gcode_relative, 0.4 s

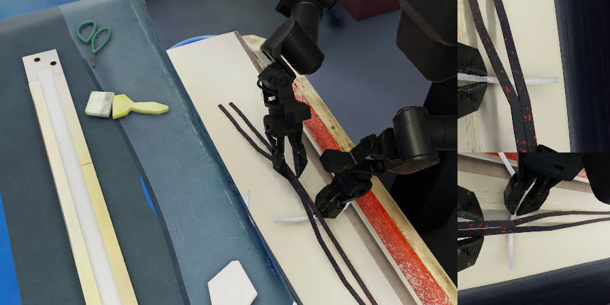R 334 47 95, 0 54 -84, 100 0 0, 21. L 295 132 22, 49 -6 -87, -10 -99 1, 9. Camera 806 777 1233, -24 -59 -77, -93 38 0

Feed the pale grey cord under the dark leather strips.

T1 G91 G1 X0.0 Y0.0 Z0.0 A0.0 B0.0 C0.0 S11.3
T2 G91 G1 X6.0 Y-1.3 Z-0.7 A0.2 B-0.4 C1.1 S0.0
